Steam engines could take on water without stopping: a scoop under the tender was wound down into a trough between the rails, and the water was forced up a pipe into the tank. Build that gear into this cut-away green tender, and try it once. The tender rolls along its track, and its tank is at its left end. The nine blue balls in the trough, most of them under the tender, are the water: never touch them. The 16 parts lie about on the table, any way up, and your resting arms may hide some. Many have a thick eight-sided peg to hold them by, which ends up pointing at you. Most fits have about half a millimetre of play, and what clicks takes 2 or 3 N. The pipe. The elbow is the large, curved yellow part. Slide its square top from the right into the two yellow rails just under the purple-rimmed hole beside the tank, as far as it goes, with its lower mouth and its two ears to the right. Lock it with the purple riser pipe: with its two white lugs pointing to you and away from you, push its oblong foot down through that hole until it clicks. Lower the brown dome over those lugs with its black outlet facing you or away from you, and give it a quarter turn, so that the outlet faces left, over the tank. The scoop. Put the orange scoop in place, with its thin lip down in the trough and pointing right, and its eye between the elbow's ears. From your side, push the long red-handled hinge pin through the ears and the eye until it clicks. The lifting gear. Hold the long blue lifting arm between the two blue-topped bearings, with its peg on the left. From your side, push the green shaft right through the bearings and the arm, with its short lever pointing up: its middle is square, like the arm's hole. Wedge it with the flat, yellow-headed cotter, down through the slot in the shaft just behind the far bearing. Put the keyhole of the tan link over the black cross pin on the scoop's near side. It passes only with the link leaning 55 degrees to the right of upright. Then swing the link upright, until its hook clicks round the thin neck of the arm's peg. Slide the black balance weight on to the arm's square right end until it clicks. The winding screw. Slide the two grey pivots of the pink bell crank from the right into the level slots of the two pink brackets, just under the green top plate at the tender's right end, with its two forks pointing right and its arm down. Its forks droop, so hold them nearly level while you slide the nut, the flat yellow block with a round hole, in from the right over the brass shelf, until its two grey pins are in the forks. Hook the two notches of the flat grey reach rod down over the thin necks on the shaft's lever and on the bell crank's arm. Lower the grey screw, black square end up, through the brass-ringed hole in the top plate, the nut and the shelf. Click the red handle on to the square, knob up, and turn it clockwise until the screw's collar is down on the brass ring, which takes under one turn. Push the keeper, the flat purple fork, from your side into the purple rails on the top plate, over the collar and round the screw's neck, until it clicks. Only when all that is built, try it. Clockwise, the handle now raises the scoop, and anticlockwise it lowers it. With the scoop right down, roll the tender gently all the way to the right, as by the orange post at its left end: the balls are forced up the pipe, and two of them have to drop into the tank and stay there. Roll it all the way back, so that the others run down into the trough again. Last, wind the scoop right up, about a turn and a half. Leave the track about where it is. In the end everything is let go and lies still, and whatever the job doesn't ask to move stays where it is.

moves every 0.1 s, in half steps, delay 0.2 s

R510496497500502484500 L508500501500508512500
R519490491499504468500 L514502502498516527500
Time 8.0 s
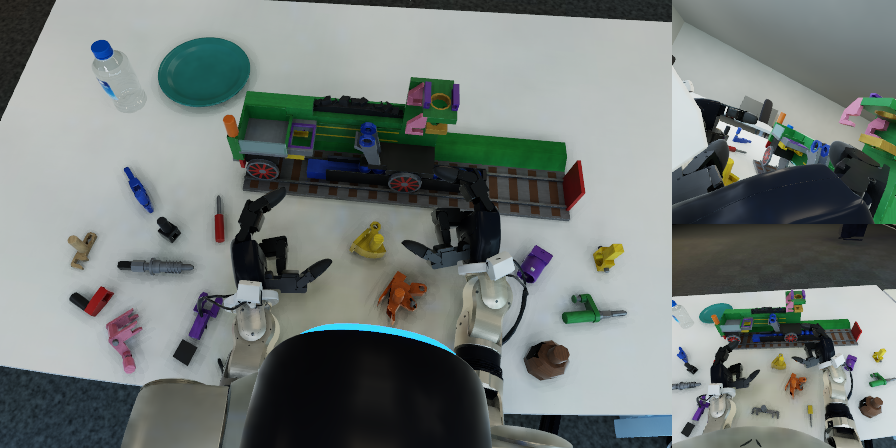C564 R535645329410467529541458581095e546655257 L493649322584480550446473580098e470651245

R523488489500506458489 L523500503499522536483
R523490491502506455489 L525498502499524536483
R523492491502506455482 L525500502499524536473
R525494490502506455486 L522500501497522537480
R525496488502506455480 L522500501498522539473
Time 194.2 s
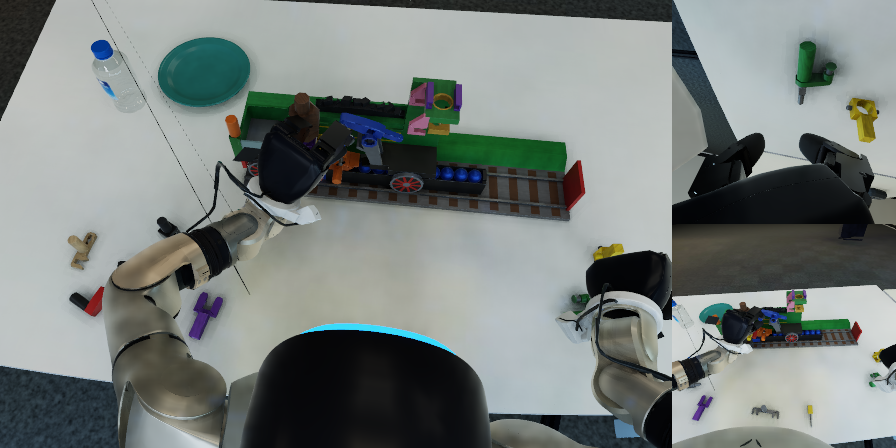C564 R601652294562578493493515599034e587602242 L506637349563532571541409504012e452628293

L500512498506500501490
L500512498
L502510498506500499490e509518491
L502510498e509520491
hold
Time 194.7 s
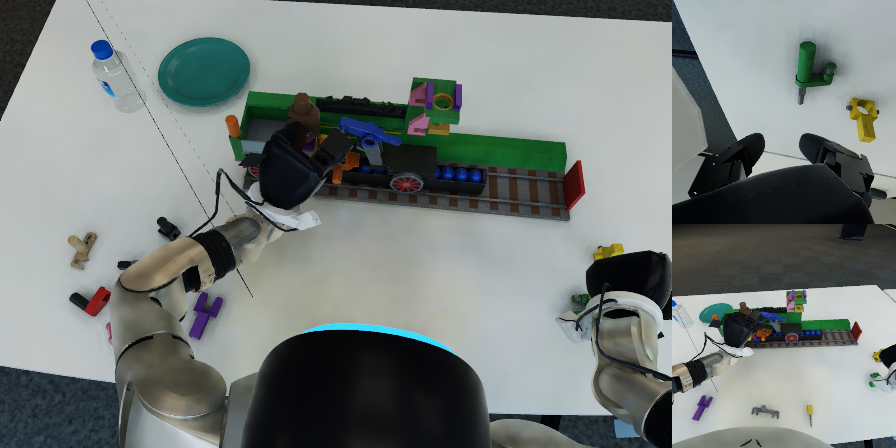C564 R601652294562578493493515599034e587602242 L506640349562529572542409501012e453629293

L502496500
L504498499
hold
hold
hold
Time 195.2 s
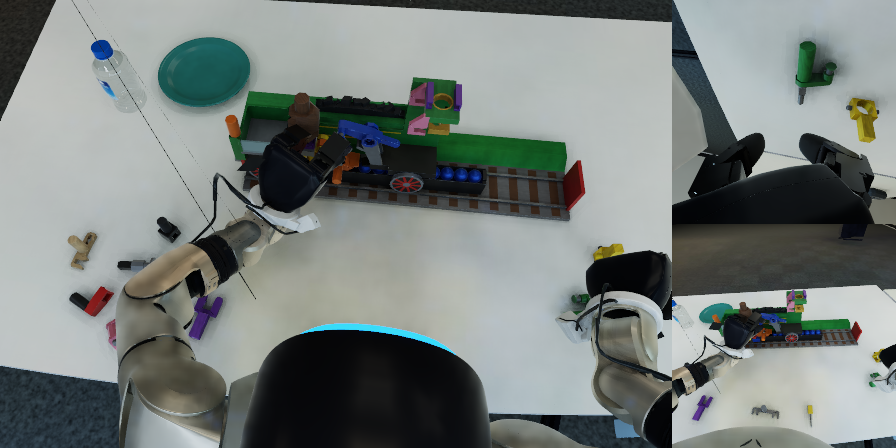C564 R601652294562578493493515599034e587603242 L506641349563528573542409500012e454631292

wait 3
R484514502
R468530505
R458540506
R458540504
R458540502
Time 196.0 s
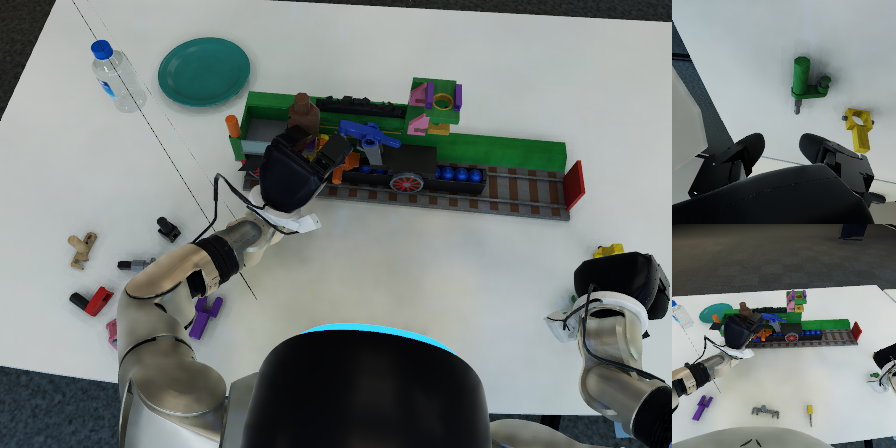C564 R596657295561579493492515599034e588608244 L506641349563528573541409499012e454631292

R462538502
R474526500
R486524498
R490528497500502500500
R490530499
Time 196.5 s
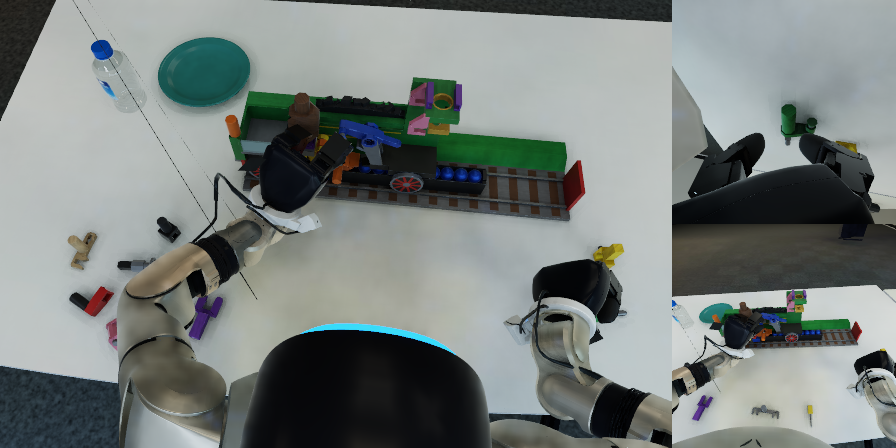C564 R589664296563578493493515599034e587619248 L506641349563528572541409499012e454631292

R492524499
R499518496
R503516495
R506516497
R507518495
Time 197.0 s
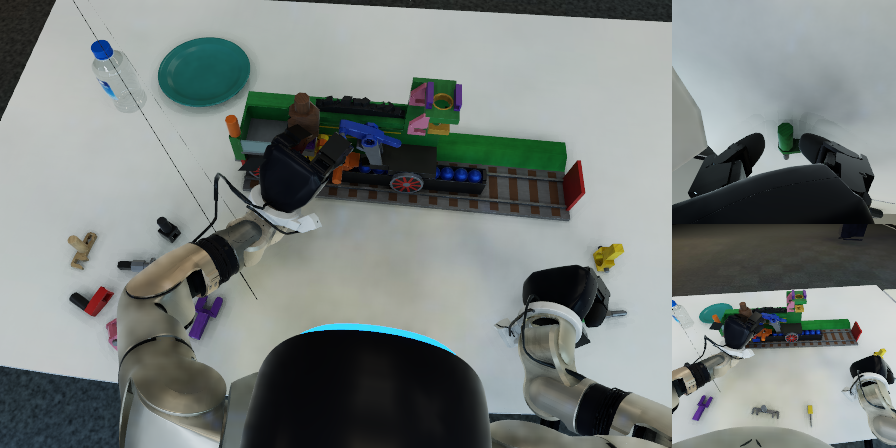C564 R588669297563577493494515599034e586623249 L506641349563528572541409499012e454631292

R507518495
R504512497
R500506500500500502464
R496504499500500502464
R496504499500498502477
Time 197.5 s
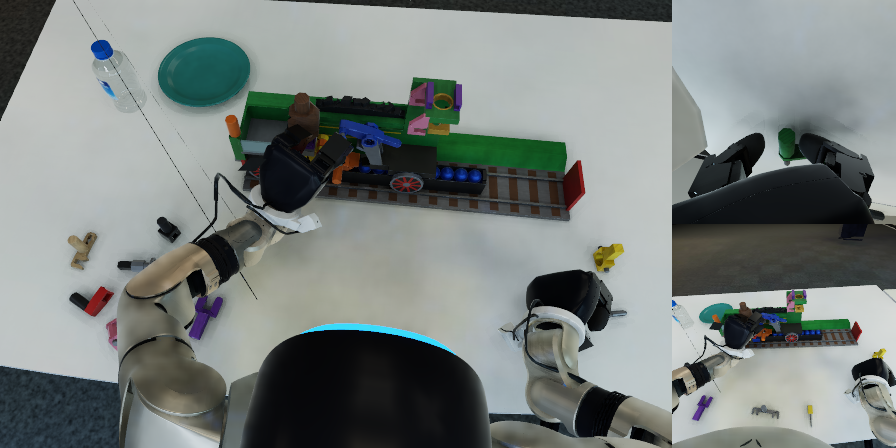C564 R590671296563577492494515599025e586624248 L506641349563528572541409499012e454631292

R496504499500498502489
R496504499498500502489
R496502499498500502489
R498502498
R498502498
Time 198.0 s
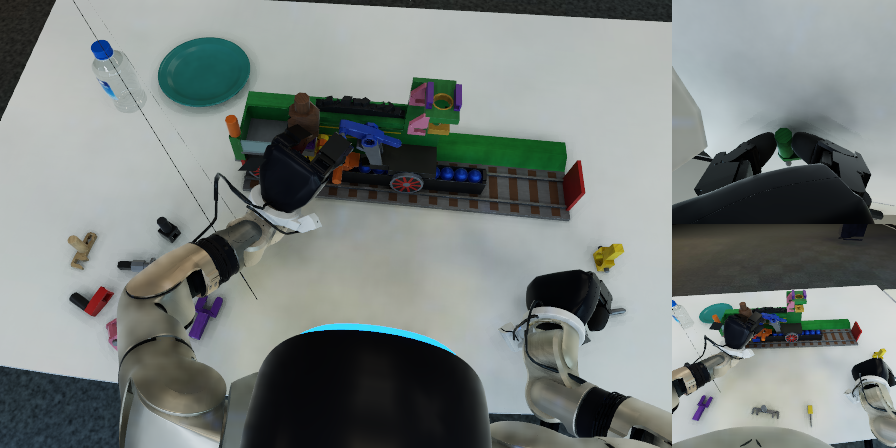C564 R590671296562578493494514599015e586624248 L506641349563528572541409499012e454631292

hold
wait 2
R498486498
R498472498
R479464509509492509490
R461462522520482515490
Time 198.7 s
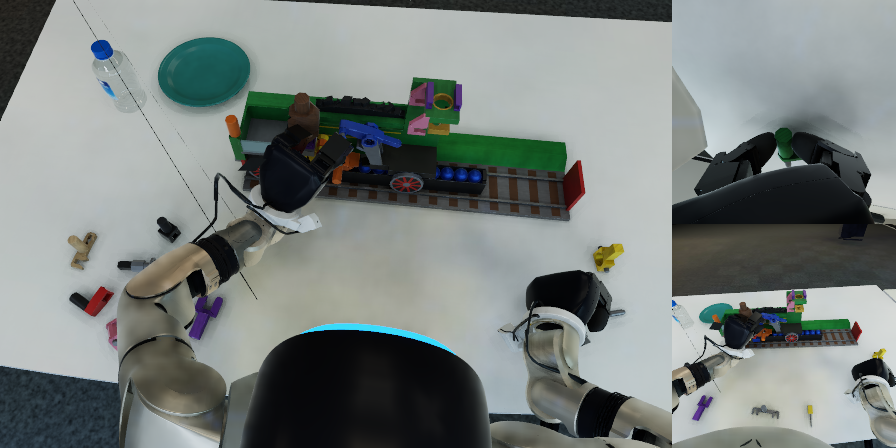C564 R590670295562578491494517598015e586623248 L506641349563528572541409499012e454631292

R448468530528476522490
R446472530530476524490
R444474532532476524490
R444474532532476524490
R444474532532476524490
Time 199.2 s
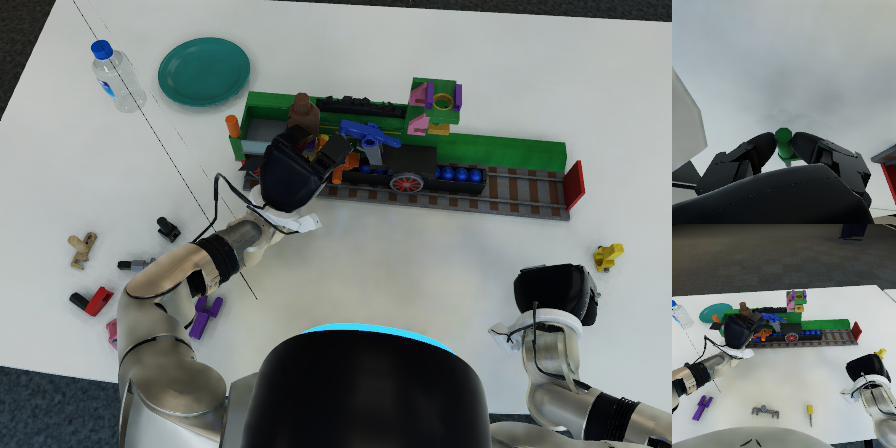C564 R579665300548587513476499597014e587620246 L506641349563528572541409499012e454631292

R444474530530476524490
R442476531530474524490
R442476531530474524490
R440476531530474526490
R442474531530474526490
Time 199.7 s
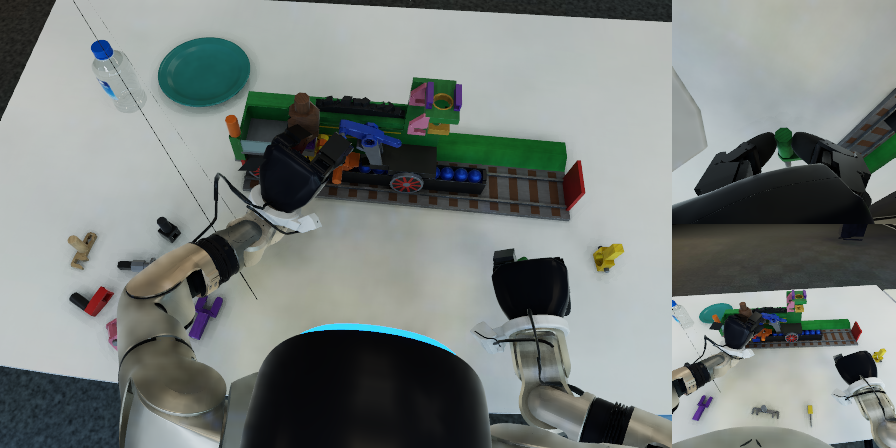C564 R566661306526589538461473588014e586623246 L506641349563528572541409499012e454631292

R442474529530474524490
R444476528530476524490e490528497
R444478528530476524490e488532500
R446474530530476524490
R446472532529474522490
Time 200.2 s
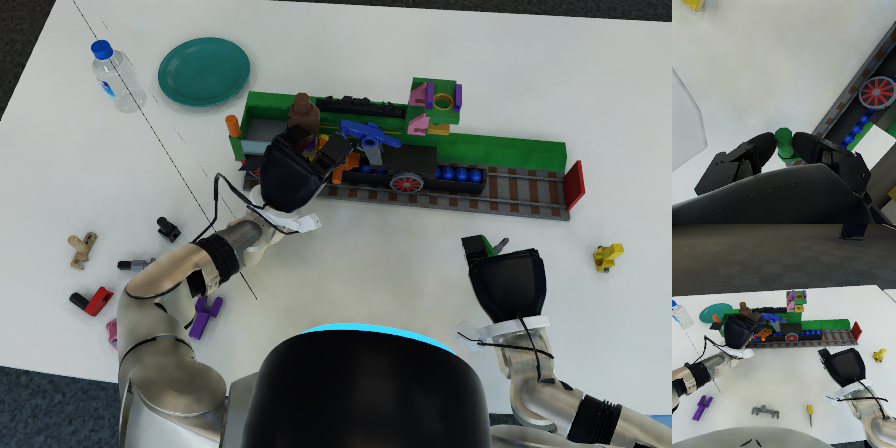C564 R552657311499582558454448572014e584627246 L506641349563528572541409499012e454631292

R446474530530474524490
R444474530530476524490
R446476530530476524490
R446474530530476524490
R447476528529476522490
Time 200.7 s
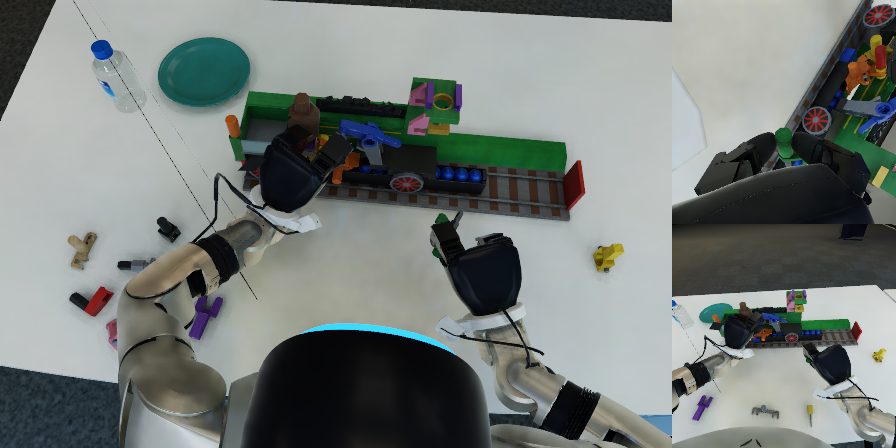C564 R539653317472565570454426550014e581634250 L506641349563528572541409499013e454631292

R445476528530476524490
R445478528528474524490
R445480528528474524490
R449482526526476523490
R466486517518484514490
